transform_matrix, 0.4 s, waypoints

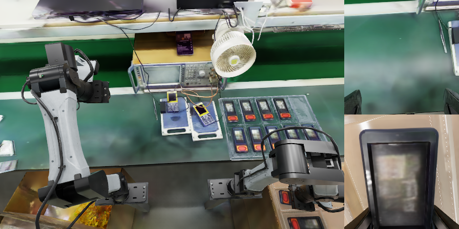R -45 -479 -24, -3 -15 -99, -98 21 0, 54. L 273 267 322, 49 -2 -87, -4 -100 0, 79. Camera -129 16 842, 51 -1 -86, -4 -100 -2
right matrix: -0.204 -0.978 -0.028 -0.045 -0.967 0.206 -0.149 -0.479 0.152 -0.003 -0.988 -0.024; gripper: 0.054
left matrix: 0.871 -0.038 0.491 0.273 -0.034 -0.999 -0.017 0.267 0.491 -0.002 -0.871 0.322; gripper: 0.079

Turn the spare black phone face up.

right matrix: -0.184 -0.982 -0.027 -0.037 -0.970 0.186 -0.153 -0.480 0.156 -0.002 -0.988 0.044; gripper: 0.047
left matrix: 0.747 -0.196 0.636 0.269 -0.224 -0.974 -0.038 0.216 0.627 -0.114 -0.771 0.301; gripper: 0.040
